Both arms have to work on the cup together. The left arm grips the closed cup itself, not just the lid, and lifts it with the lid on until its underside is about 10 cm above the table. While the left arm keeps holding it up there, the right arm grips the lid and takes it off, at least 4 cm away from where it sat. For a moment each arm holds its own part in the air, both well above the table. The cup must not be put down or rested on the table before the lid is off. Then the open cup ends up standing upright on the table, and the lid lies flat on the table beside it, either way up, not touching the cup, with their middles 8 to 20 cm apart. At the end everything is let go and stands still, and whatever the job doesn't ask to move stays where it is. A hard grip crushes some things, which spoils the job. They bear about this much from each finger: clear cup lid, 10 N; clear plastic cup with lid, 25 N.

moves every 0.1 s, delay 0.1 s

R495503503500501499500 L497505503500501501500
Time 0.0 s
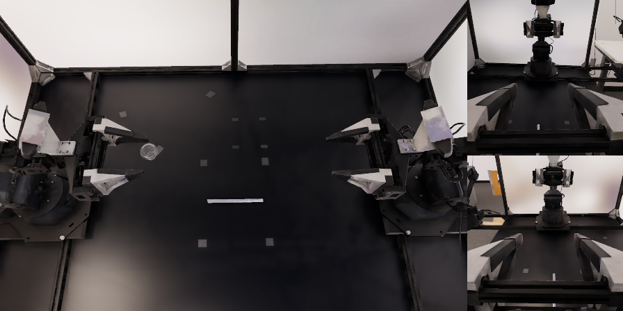C566 R540639317400498496496501600061 L459638317600497500500495400060

R491507505500501498500 L494510507
R479516512500503495500 L493507514504499499500
R483511512500503497500 L493508515506500500500
R490502508 L492516510506503504500
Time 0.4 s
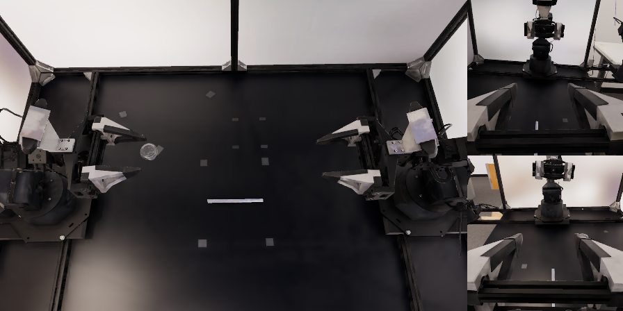C566 R536644318400504498498501600061 L457641320600497500500491400060

R483503510501502499500 L486530514506506507500
R469514518500504496500 L482540521507506508500
R474511517500504497500 L484534520505504507500
R471512519500504496500 L482538522502505508500
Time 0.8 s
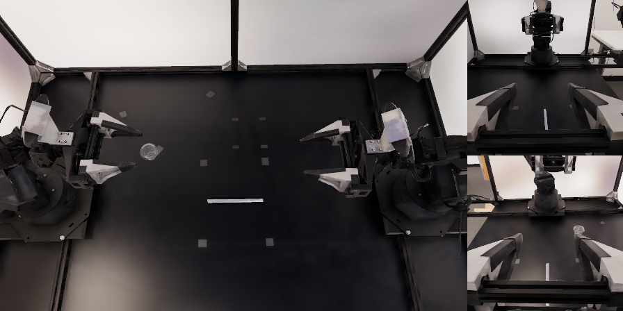C566 R529651322400510501501501600061 L452649326600502496496498400060

R464516520500504495500 L479543520501508508500
R457521526500505493500 L474548531500506508500
R456524527500506493500 L474549532499506508500
R455522528500506494500 L475549528498507507500
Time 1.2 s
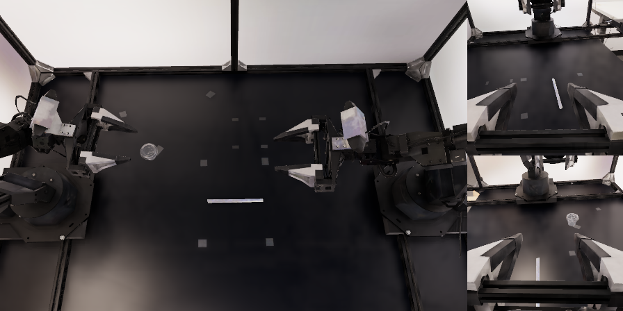C566 R517661328402520505505502600061 L444665335598514489489501401060

R455522527500506494500 L476548529499507507500
R455521528500506494500 L476549530500507507500
R455521528501506494500 L478552529501506507500
R455521529501506493500 L479554528502506508500
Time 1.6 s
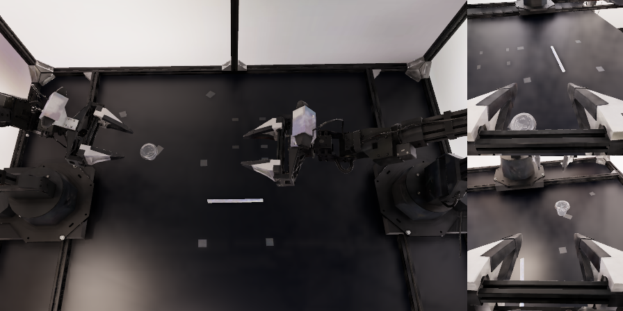C566 R501673335406531511512501599061 L436684344595524480479499402060

R461516526500505495500 L484549522502505507500
R467511522500505496500 L489543517502504506500
R476503517501504498500 L495530509502503504500
R483496513 L498519505502502503500
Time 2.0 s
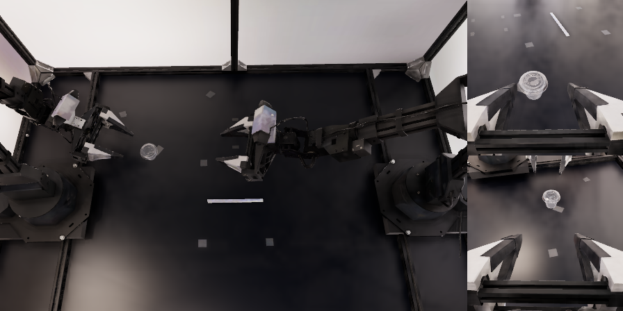C566 R489684342410541516517500599061 L430701351591532474473498404060

R490489508 L500509502
R494486506501501503500 L500503501
R497485505501501503500
R497485504501501503500
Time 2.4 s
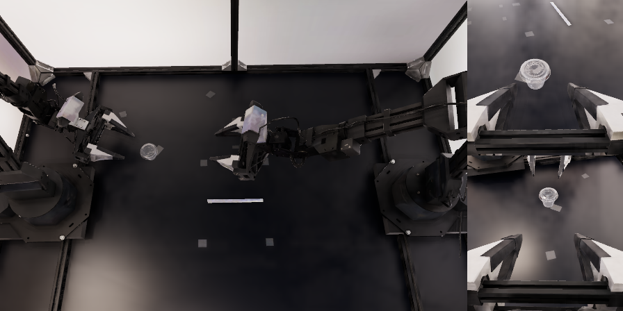C566 R486686343411543517518500598061 L430704352590534473472497404060

R497483504502500503500
R497484504502500503500
R498485504501500503500
R499487502501500503500
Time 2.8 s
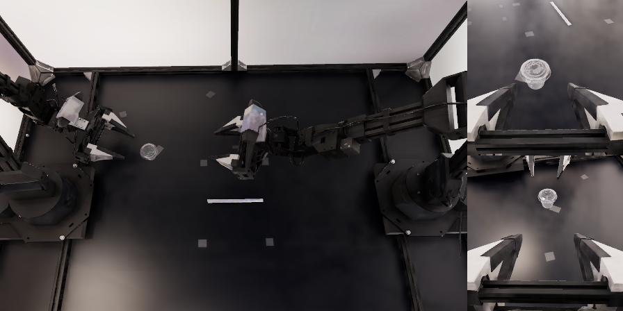C566 R485685344411542517518499598061 L430704352590534473472498404060

R499490502
R499494500
R499497500
hold
